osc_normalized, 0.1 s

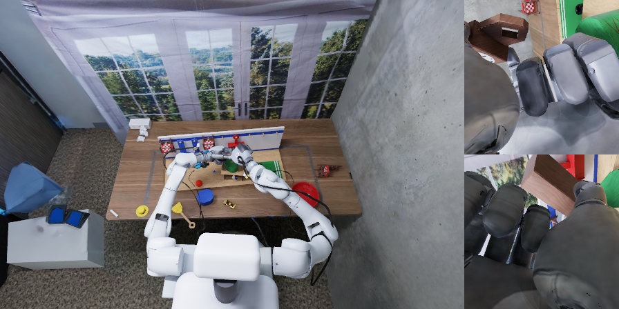R 550 -55 317, 69 -24 -68, -65 -62 -44, 41, tips -59 -132 244, -56 -182 245, -21 -128 155, -1 -126 152, 16 -134 143. L 560 -27 267, -47 -88 -10, 70 -31 -64, 44, tips -76 147 217, -76 202 217, -33 154 119, -11 157 116, 4 170 108. Camera -157 -15 1381, 55 0 -83, 1 -100 0

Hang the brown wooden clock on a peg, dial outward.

[0.002, 0.000, 0.002, 0.000, 0.000, 0.000, 0.08, 0.000, 0.000, 0.000, 0.000, 0.000, 0.000, 0.000, 0.000, 0.000, 0.000, 0.000, 0.000, 0.000, 0.000, 0.000, 0.000, 0.000, 0.000, 0.000, 0.000, 0.000, 1.00, 0.000, 0.000, 0.000, 0.000, 0.000, 0.000, 0.000, 0.000, 0.000, 0.000, 0.000, 0.000, 0.000, 0.000, 0.000]
